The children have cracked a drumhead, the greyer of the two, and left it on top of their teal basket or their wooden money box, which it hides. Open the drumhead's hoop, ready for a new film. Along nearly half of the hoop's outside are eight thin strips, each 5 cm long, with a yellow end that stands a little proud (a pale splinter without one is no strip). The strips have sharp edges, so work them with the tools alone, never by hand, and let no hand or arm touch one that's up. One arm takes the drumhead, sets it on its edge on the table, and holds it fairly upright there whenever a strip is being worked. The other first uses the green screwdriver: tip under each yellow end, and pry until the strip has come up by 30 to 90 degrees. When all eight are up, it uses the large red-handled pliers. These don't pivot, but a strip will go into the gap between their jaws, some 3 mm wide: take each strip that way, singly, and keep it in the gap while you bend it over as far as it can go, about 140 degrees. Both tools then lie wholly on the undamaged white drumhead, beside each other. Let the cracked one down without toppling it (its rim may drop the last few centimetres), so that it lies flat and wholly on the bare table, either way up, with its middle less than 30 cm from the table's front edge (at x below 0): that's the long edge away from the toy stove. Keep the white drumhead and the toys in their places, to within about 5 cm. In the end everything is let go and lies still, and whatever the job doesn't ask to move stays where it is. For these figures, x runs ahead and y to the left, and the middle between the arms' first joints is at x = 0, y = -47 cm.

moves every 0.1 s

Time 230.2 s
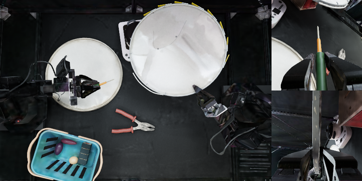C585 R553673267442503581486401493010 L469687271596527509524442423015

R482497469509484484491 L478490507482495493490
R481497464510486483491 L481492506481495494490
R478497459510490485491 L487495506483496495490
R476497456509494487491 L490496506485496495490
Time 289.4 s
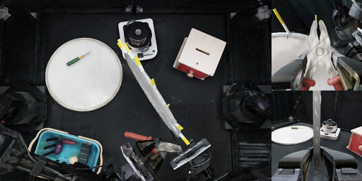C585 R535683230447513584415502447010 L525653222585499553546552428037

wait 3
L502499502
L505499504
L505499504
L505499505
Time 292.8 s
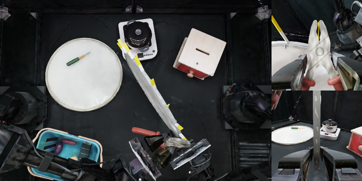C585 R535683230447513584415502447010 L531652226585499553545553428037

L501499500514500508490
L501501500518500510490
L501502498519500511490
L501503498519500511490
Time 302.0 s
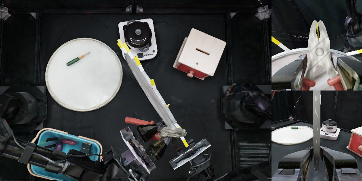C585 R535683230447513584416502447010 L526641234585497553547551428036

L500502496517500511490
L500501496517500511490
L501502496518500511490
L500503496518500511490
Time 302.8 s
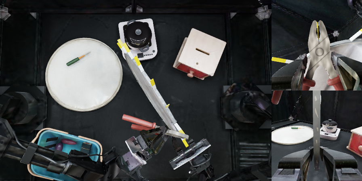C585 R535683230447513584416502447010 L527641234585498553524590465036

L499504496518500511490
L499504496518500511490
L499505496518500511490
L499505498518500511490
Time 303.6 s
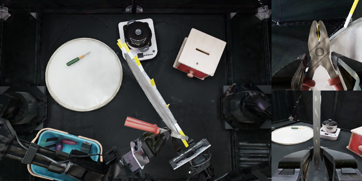C585 R535683230447513584416502447010 L527641234585498553500600504036

L496504497500500501490
L495503496499501501490
L491503497
L487502498
L483502496
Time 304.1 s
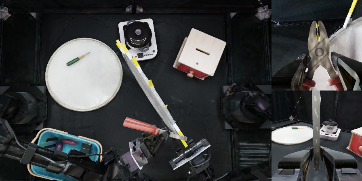C585 R535683230447513584416503446010 L526642233585498552500600504036

L481502495
R502501501 L478502494
R503502501 L476502491
R504502501 L481501493481500490490
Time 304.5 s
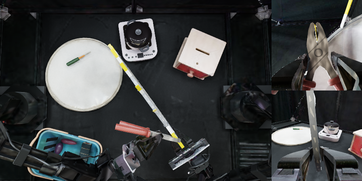C585 R534682230446512583417503445011 L521642231585498552502600501035

R505503500 L487500497464501480490
R504503500 L492499498455501473490
L494497499453502472490
L494498499453502472490
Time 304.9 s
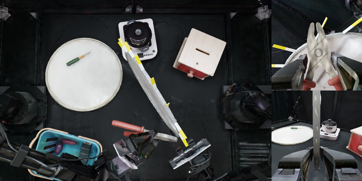C585 R535683230448513584415502447010 L519643231585497553533580450035

L494497499453502472490
L495497499453502472490
L495498499453502472490
L491491509463502478490
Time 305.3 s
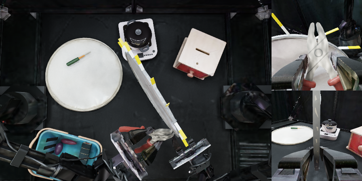C585 R535683230448513584415502447010 L519643231585497553552524418035

L487487517475501486490
L488487516487500492490
L490489518490499494490
L491493515491500495490
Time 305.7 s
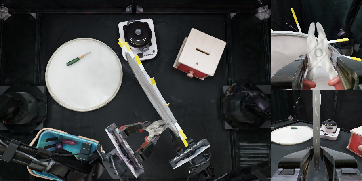C585 R535683230448513584415502447010 L516639236584497554554502416035

L491492514491501495490
L491493512492501496490
L492495511494500496490
L493496509494500497490
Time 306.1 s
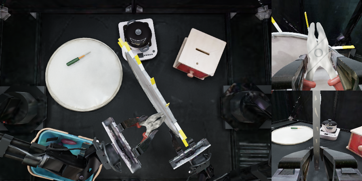C585 R535683230448513584415502447010 L515637239584497553553492416035

L494496507495500497490
L494496508495500497490
L494497508495500498490
L494498507496500499490
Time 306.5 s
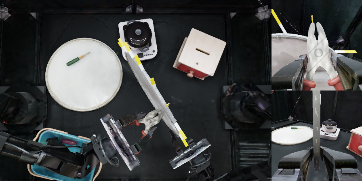C585 R535683230448513584415502447010 L514635241584497554553486416035

L495500505
L496502502
L497502501
L497502501
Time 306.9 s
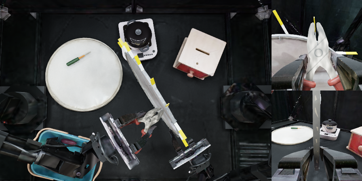C585 R535683230447513584415502447010 L513635242584497554553484416035

L497502501
L497501501
L498500500
hold
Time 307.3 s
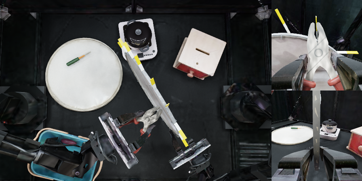C585 R535683230447513584415502447010 L513635242584498554553484417035

hold
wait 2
L502498501501502499490
L504497503502503499490
L505496505502504500490
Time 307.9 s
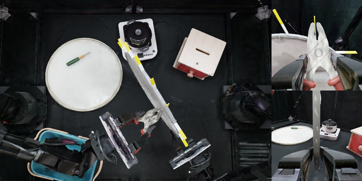C585 R535683230447513584415502447010 L513635242586497551550484415035

L506496506502503500490
L504497505
L502498503
hold
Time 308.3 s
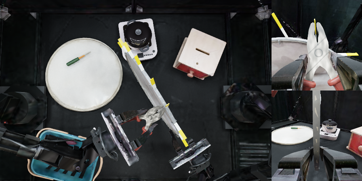C585 R535683230447513584415502447010 L514634244587496550549485414035

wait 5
L500500502
hold
hold
hold
L502499501
L503499502
L504501502
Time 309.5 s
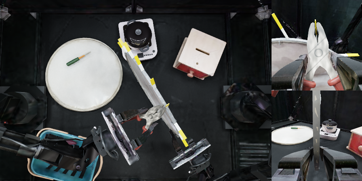C585 R535683230447513584415502447010 L515634244587496550549486414035

L505499502
L507499502
L508498502
L509497503
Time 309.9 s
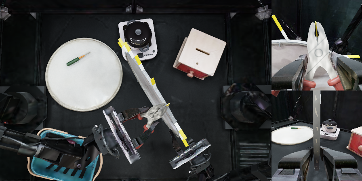C585 R535683230447513584415502447010 L516633245587496549548485414035

L509498505
L507498504
L506501501
L505501501
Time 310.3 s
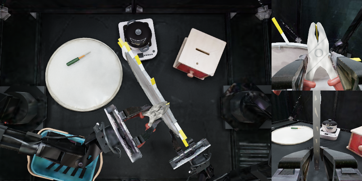C585 R535683230447513584415502447010 L517633246587496549548485414035

L505501500
L505501500
L504502500
L503502499
hold
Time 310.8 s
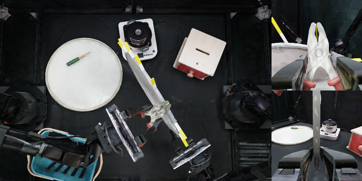C585 R535683230447513584415502447010 L518633246587496550549485414035

hold
hold
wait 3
L500500499507501505490
L501500498514501510490
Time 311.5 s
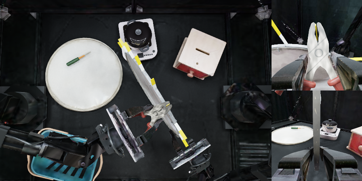C585 R535683230447513584415502447010 L518633246587497549549493413035

L501499498517501511490
L501498499517500511490
L501498499518500510490
L501500497518500510490
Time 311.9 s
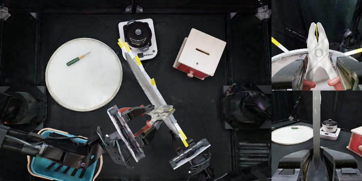C585 R535683230447513584415502447010 L518633246587499549548521415035

L501500497518500510490
L501501497518500511490
L501501497518500511490
L501501497518500511490
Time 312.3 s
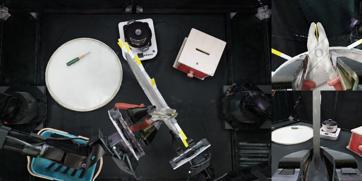C585 R535683230447513584415502447010 L519633246587500549543548423035

L501502497518500510490
L501502497518500510490
L501503496518500511490
L500503496518500511490
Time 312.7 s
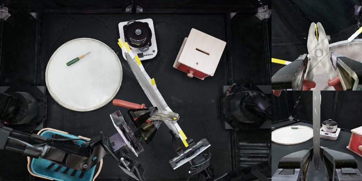C585 R535683230447513584415502447010 L519633245587501549535570438035

L500504497518500511490
L500504497518500511490
L500504496518500511490
L500504495518500511490
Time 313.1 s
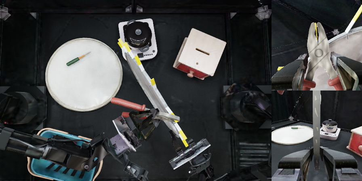C585 R535683230447513584416502447010 L520634245586502550523588458035

L500504496517501510490
L500504496516501510490
L500503497510501506490
L500504496504501503490
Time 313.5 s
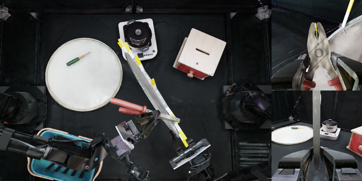C585 R535683230447513584416502447010 L520634245586502551514595474035

L498503496500501501490
L496502497499501500490
L492502497
L488502496
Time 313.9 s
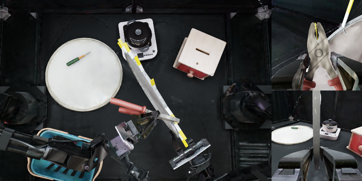C585 R535683230447513584416502446010 L519634245586501551514595474035

L485503495
L482503494
R502500501 L479504492
R503500500 L477503491
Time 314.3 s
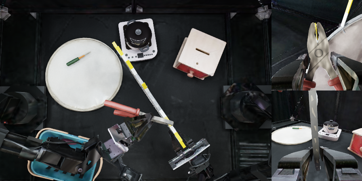C585 R534683230446512583416503445011 L515635243586501550515595472035

R503501500 L482504492483501492490
R504501501 L489502495467501483490
R503501501 L493501499458500477490
L495499500456500476490
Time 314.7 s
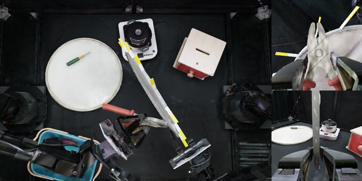C585 R535683230448513584415502447010 L512635241587501550534571439034

L495499500455500475490
L495499500455500475490
L496500500455500475490
L496500501456500476490
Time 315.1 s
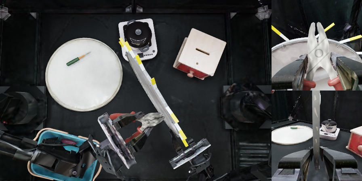C585 R535683230448513584415502447010 L512635241586501551550512414034

L491499512466501481490
L487496522477501486490
L488495522487500491490
L489497523491500493490
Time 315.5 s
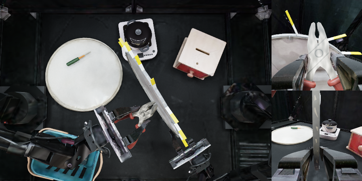C585 R535683230447513584415502447010 L510634246586499550549481415034

L490499519492501494490
L490498517492501495490
L491498515493501496490
L492499512495501497490
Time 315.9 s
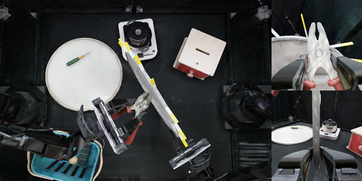C585 R535683230447513584415502447010 L507632251587498549546468417034

L493502511496500497490
L494501510496500497490
L494501510496500497490
L494502511496500498490
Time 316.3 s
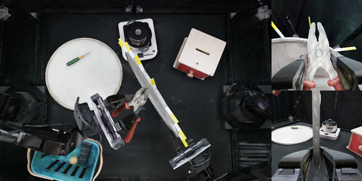C585 R535683230447513584415502447010 L506632254587496549544462419034

L495502509497500499490
L496502506
L496503503
L496503502
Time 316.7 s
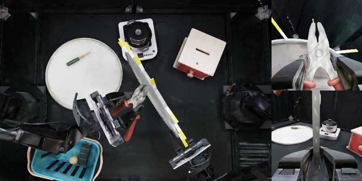C585 R535683230447513584415502447010 L505631255587497550544460420034

L497504501
L497504502
L498503502
L499501502
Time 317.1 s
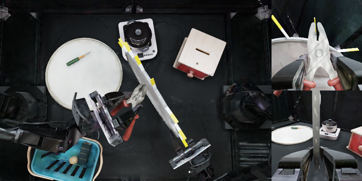C585 R535683230447513584415502447010 L505632256587497549544460420034

hold
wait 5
L503500501
L505500502
L507500503500500499490
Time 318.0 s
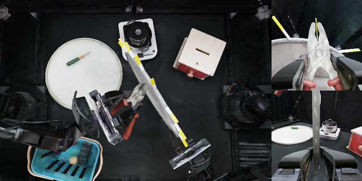C585 R535683230447513584415502447010 L505632256587497549544460420034

L508500503
L507499501
L506498499
L505498498
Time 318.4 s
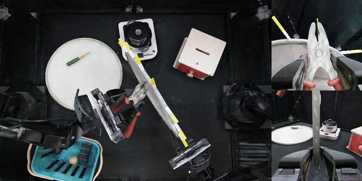C585 R535683230447513584415502447010 L506633257587497550544460420034

L504498498
L504498498
L504498498
L503498499
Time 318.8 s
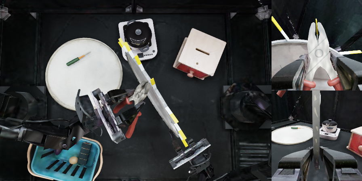C585 R535683230447513584415502447010 L507632257587497550544459420034

L501499499
hold
hold
L502499500
L503499501
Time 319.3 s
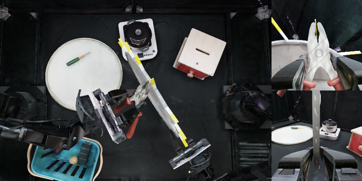C585 R535683230447513584415502447010 L507632257587496549544459420034

L504500502
L504501504
L504499505
L504499505
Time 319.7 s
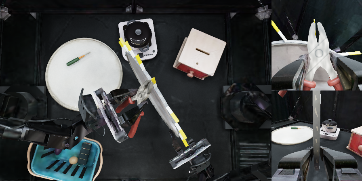C585 R535683230447513584415502447010 L508632257587496549544459420034

L504497506
L504496506
L503496505
L501497504
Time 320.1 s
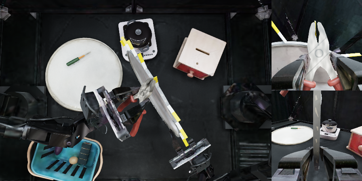C585 R535683230447513584415502447010 L510631259587497549544459420034

L501499503
L500499502
L500499502
L500498502
L500499503
L500499502
hold
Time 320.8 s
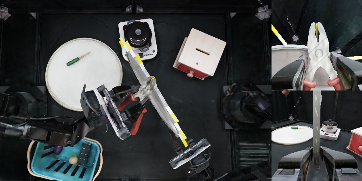C585 R535683230447513584416503446010 L510631260587496550544459420034

hold
hold
hold
L500499499506499504490
L501499499513499508490
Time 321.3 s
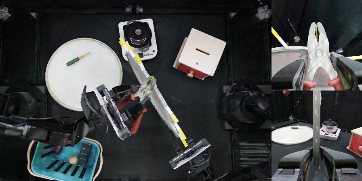C585 R535683230447513584416503446010 L510631260587497550546465418034

L501500498516499510490
L502500497517499510490
L502500496517500510490
L502501497518500510490
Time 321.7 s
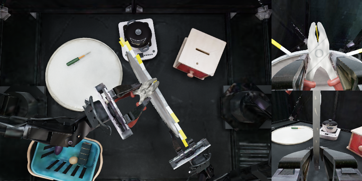C585 R535683230447513584416502446010 L510630260586497551550491414034

L502501495518500511490
L502501495518500511490
L502501494517500510490
L501502494517500510490
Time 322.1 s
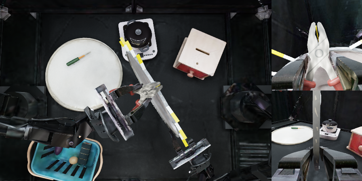C585 R535683230447513584415502447010 L511630260586498551550519415034

L502503494517500511490
L502502493517501511490
L501504494517501511490
L501503494516500510490
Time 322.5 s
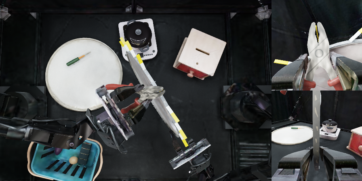C585 R535683230447513584415502447010 L511630259586499550545545423034

L501505494517500510490
L501505494517500511490
L501505494517501511490
L501505494517500511490
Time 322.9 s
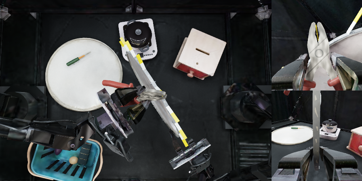C585 R535683230447513584415502447010 L512631259586499550538567436034

L501506494516500510490
L501506495515500510490
L501504495509501506490
L500503495503501502490
